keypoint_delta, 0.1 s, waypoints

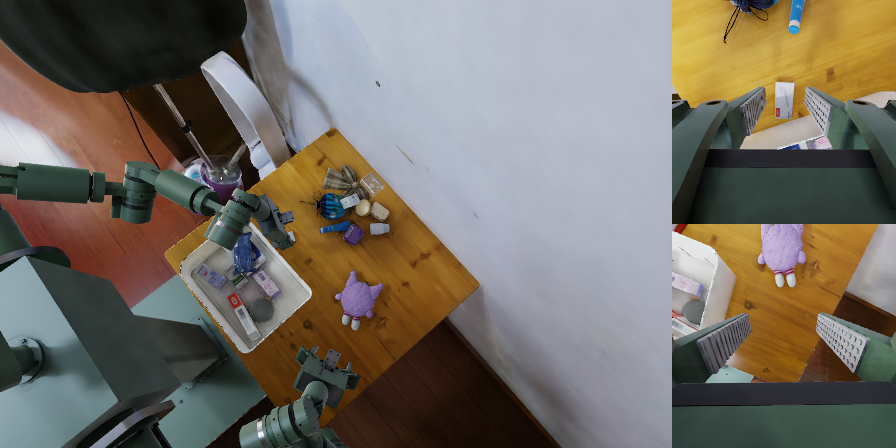R -7 1067 -27, 11 97 23, 90 0 -43, 77. L -138 1162 308, 13 99 5, 38 0 -93, 49. Camera 1239, 0 96 28, 100 0 0

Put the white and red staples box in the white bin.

R500500500496501501505499498 L501553503499500494501500505
